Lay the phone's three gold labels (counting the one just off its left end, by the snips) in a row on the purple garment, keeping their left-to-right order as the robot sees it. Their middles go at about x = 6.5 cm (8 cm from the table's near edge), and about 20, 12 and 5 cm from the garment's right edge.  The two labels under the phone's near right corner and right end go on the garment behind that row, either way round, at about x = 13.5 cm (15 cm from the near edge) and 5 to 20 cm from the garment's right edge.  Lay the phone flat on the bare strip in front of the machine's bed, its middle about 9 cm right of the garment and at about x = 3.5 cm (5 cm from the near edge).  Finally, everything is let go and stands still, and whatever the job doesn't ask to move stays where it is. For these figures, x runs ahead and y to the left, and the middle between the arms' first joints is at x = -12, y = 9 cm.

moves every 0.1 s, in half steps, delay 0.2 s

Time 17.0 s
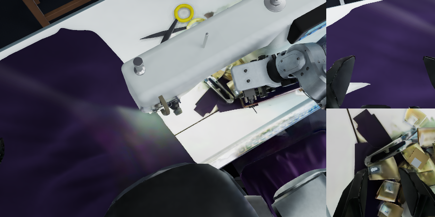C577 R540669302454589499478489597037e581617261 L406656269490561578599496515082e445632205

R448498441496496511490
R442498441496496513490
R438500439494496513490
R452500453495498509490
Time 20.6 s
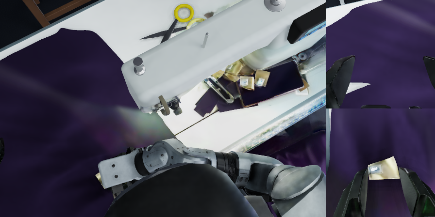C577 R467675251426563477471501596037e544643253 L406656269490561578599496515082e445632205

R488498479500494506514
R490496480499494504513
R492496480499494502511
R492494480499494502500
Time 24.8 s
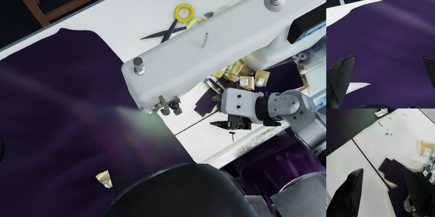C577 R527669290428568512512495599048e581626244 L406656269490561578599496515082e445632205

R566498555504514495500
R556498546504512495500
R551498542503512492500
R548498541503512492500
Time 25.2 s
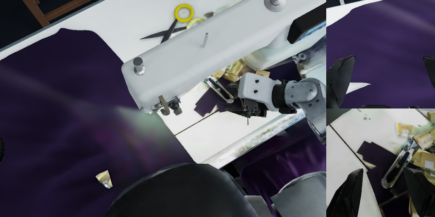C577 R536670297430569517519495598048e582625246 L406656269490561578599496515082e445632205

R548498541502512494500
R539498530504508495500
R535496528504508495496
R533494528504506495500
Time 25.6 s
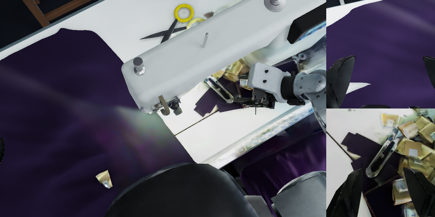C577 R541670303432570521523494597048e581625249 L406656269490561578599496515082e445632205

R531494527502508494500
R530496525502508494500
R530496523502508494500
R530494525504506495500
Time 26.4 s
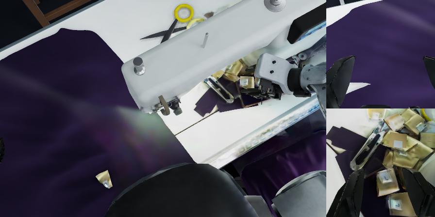C577 R545671308434571523527494596045e580625252 L406656269490561578599496515082e445632205

R520492511503504497500
R519492513504504495500
R518494510504504495500
R515496507
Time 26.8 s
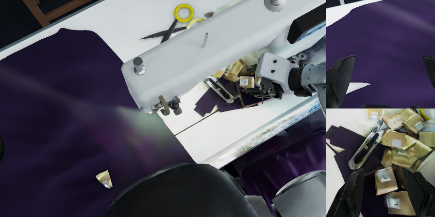C577 R546671308434571524527493596045e581625252 L406656269490561578599496515082e445632205

R511498506
R506500502
R504500501
hold
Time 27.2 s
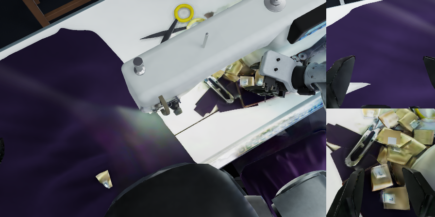C577 R548670309435572525528492596045e581624252 L406656269490561578599496515082e445632205

hold
hold
R500508500498494499500
R501518498500488500500
R501524496499484502500
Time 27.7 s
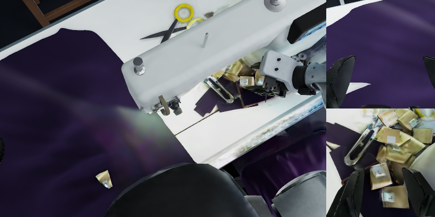C577 R548670309435572525528492596045e581624253 L406656269490561578599496515082e445632205

R500526494497482501500
R498526493497484501500
R498528493498486499500
R498528493500490500500
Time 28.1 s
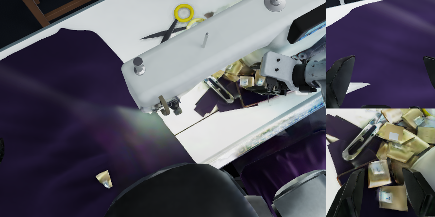C577 R549674309433572519519492598045e579625256 L406656269490561578599496515082e445632205

R497528495
R496520494
R495510496
R495504496
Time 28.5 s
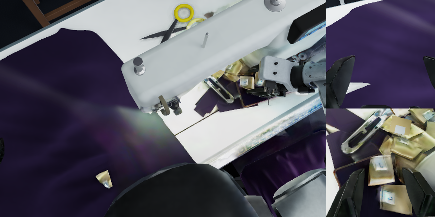C577 R549677309433572517515491598045e577627258 L406656269490561578599496515082e445632205

R495504496
R493504496497500501460
R495504496497500501460
R494504498497500501469
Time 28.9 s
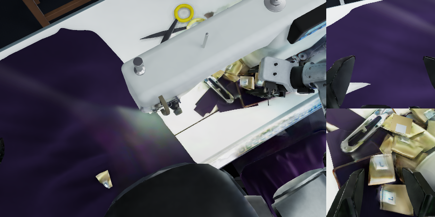C577 R549678309433572516515491599032e576627258 L406656269490561578599496515082e445632205

R496504499497500501469
R499502497497500501470
R499486497
R498468499
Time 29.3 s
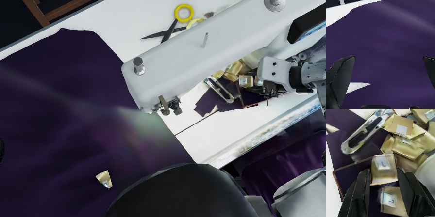C577 R549678309433572516515492599031e577627258 L406656269490561578599496515082e445632205

R498450499
R497438508
R497454508
R497472508
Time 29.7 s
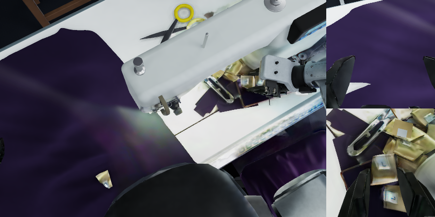C577 R549674308433573515515494599031e578625257 L406656269490561578599496515082e445632205

R500486506
R502490507
R502490507
R503490505
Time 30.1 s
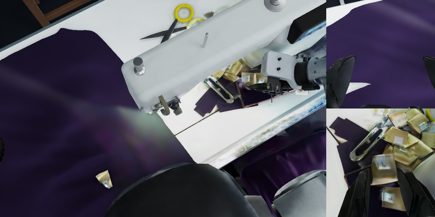C577 R548671308432572515515494599031e580624256 L406656269490561578599496515082e445632205

R501492504
R501496504
hold
hold
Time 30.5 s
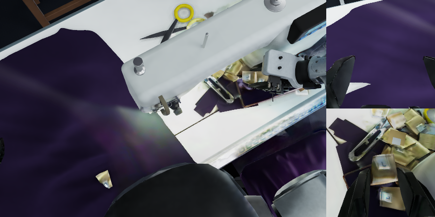C577 R548669309432572516515493599031e580623256 L406656269490561578599496515082e445632205

hold
hold
R488498485502498501490
R474498470501496503490
R460498462501494504490
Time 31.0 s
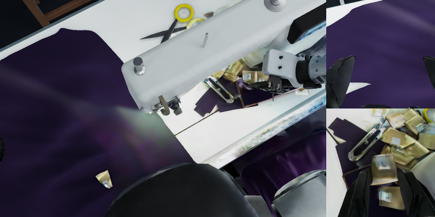C577 R548669308432572515515493599031e580623255 L406656269490561578599496515082e445632205

R452498459500494506490
R449500456500494506490
R444500452500494506490
R438500450500494506490
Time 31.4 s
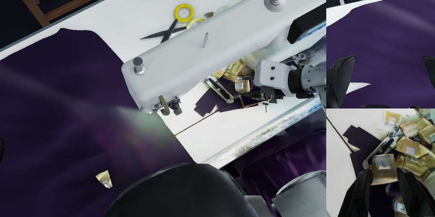C577 R543669302431571514512492599031e582624251 L406656269490561578599496515082e445632205

R433502448498492506490
R429502447498492506490
R430504445498492506490
R445504455499494504490
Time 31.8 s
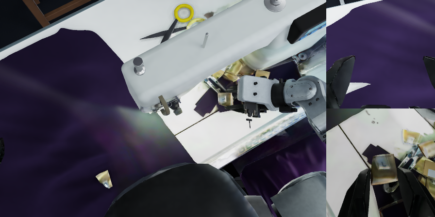C577 R530669293427568510507493599031e581625246 L406656269490561578599496515082e445632205

R445504455499494504490
R440504451498492506490
R435504447498492506490
R432504446498492506490
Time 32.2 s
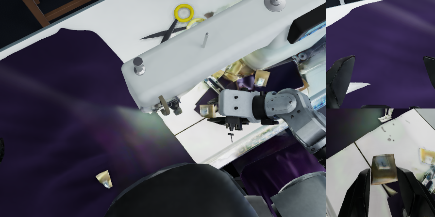C577 R522669287425566508504493600031e580627244 L406656269490561578599496515082e445632205

R428502445498492506490
R437502450498492506490
R434502451498490506490
R430502450498490506490
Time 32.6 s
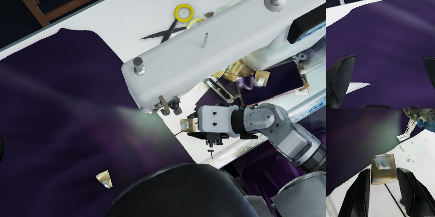C577 R511669279423563505501494600031e577631243 L406656269490561578599496515082e445632205

R441500455496492505490
R442502451496492505490
R434502451498492506490
R441500455498492506490
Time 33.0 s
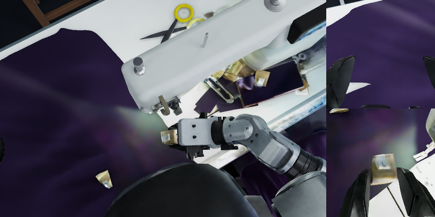C577 R500670272421561500496495600031e572635244 L406656269490561578599496515082e445632205

R440500453498492506490
R438498452498492506490
R436498451498492506490
R461502464497494503490
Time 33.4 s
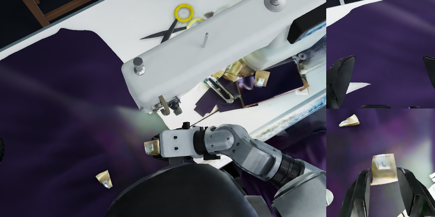C577 R489669266419558497493494600031e567638245 L406656269490561578599496515082e445632205

R468510468497494503490
R469512473499494504490
R465510472501494504490
R469508473501494504490
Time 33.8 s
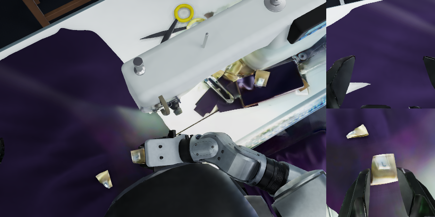C577 R484672263419559495491496599031e562641245 L406656269490561578599496515082e445632205

R475504475498494506490
R482504479498496506490
R485506482499496504490
R487508483501496504490
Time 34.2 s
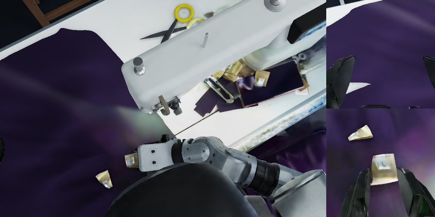C577 R482674261419558495490495599031e560642245 L406656269490561578599496515082e445632205

R487508483499496504490
R486502485500496506490
R487500483499496504514
R487494483498496506513
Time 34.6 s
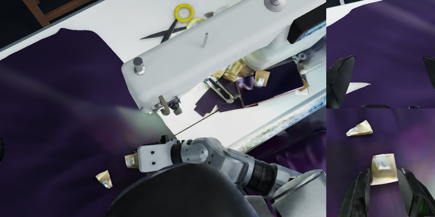C577 R482677261419559495490495599031e560642245 L406656269490561578599496515082e445632205

R489494484499496504511
R487492483
R489492484
R489492484
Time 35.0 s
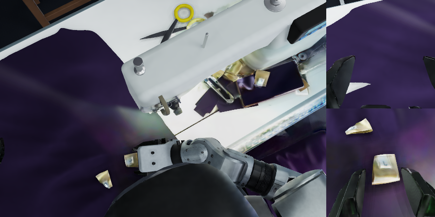C577 R482678261419558495490494599043e560642245 L406656269490561578599496515082e445632205

R490492486
R492494491
R495496496
hold
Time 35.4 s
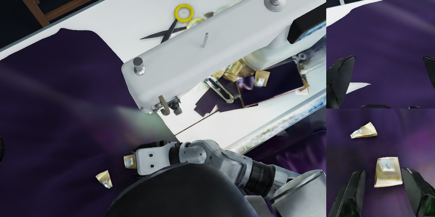C577 R481677259418557493488495599043e560642244 L406656269490561578599496515082e445632205

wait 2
R503480503500504500500
R509460505500506500500
R532458517498520499500
R553470530499530497500
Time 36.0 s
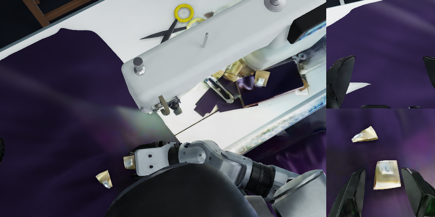C577 R480675259418556494489495599043e560642243 L406656269490561578599496515082e445632205

R568484542499540497500
R572488549501544498500
R549494535501530498500
R547494537502530501500
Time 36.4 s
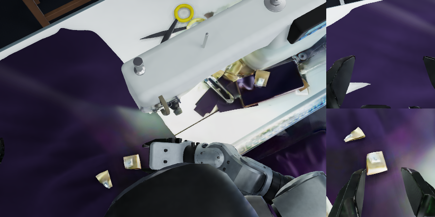C577 R489670264418557508508497600043e565640237 L406656269490561578599496515082e445632205

R557498538500534500500
R549500529498528499500
R548496533500530500500
R557498538498536499500
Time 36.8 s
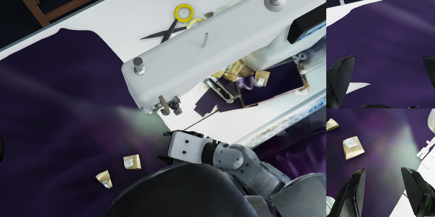C577 R499670270422558524527496596043e569636230 L406656269490561578599496515082e445632205

R548500528498528499500
R551498531500530500500
R562500535498536499500
R550502527498528499500
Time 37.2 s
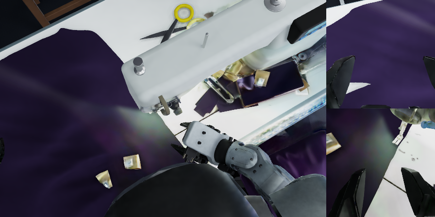C577 R506669276428558538544497589043e570634225 L406656269490561578599496515082e445632205

R553500532498530499500
R562502535498536499500
R553504526497528497500
R556504529497530497500
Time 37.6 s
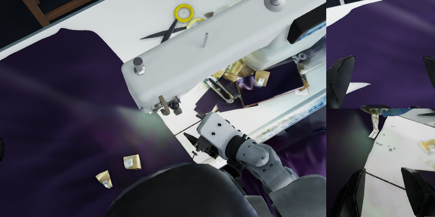C577 R515669282436558551561497579043e569633221 L406656269490561578599496515082e445632205

R564504536496536499500
R552504528496530499500
R556504529497530497500
R564504536496536499500
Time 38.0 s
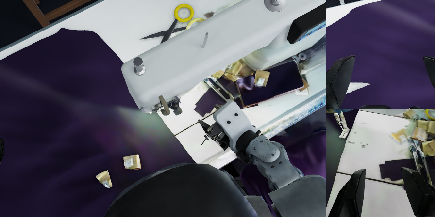C577 R524668288447558562575498566043e566633219 L406656269490561578599496515082e445632205

R552504528496530499500
R558506530494530498500
R567506535494536498500
R554506526496530499500
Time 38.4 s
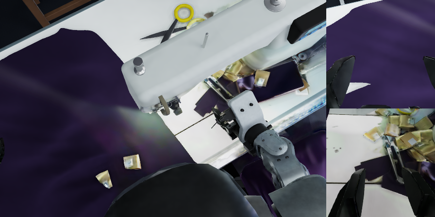C577 R533668294461559570587499550043e563635219 L406656269490561578599496515082e445632205

R560510524494532498500
R567510533494538498500
R554508526494530498500
R556512523494530498500
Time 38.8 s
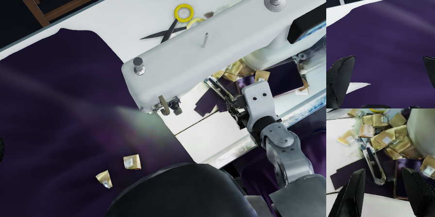C577 R541668300473559576594500534043e561637222 L406656269490561578599496515082e445632205

R555512524494530498500
R554510528494530498500
R539512515494520498500
R535512509494516498500
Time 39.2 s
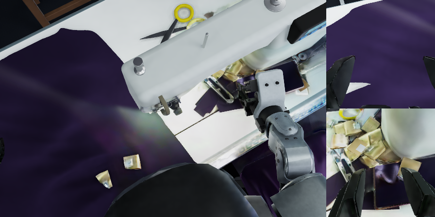C577 R549668307488560579599500515043e557641227 L406656269490561578599496515082e445632205

R530510512496516499500
R529508514496516499500
R526508511496514499500
R523510508496512499500
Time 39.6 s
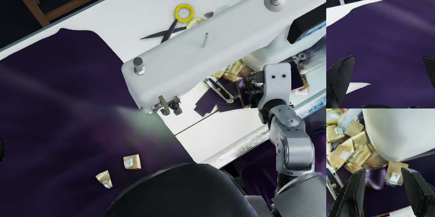C577 R553669310494561579600500507043e556642230 L406656269490561578599496515082e445632205

R522508509498510499500
R520508509498510499500
R520506509498510499500
R517504506498508499500
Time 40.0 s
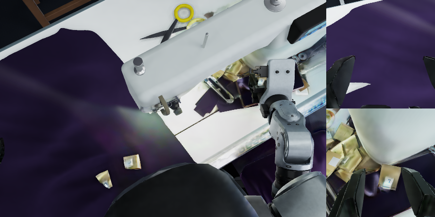C577 R556670312500561579600500500043e554643233 L406656269490561578599496515082e445632205

R513506500496504499500
R509504499
R506504500
R506502500
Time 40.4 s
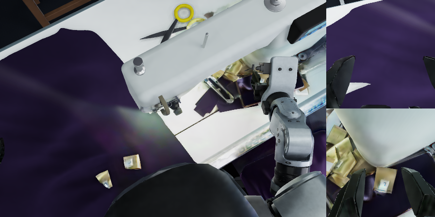C577 R557670313502562579600500497043e554643234 L406656269490561578599496515082e445632205

R506502500
R504500499
hold
hold
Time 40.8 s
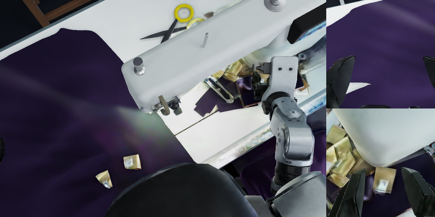C577 R558670313503562578600500497043e554643234 L406656269490561578599496515082e445632205

hold
hold
R503514499
R503528499
R501534498502498501505
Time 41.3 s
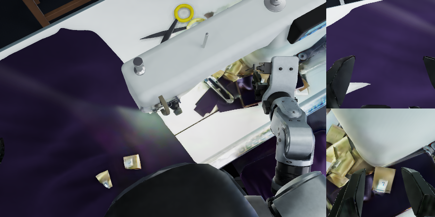C577 R558670313503562578600500496043e554643234 L406656269490561578599496515082e445632205

R499536497502496501505
R498530499
R496526501
R496516499
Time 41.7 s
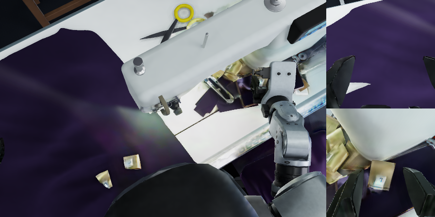C577 R559676312502562578600500497047e554643233 L406656269490561578599496515082e445632205

R496508499
hold
R496502499
R496502499500500500460
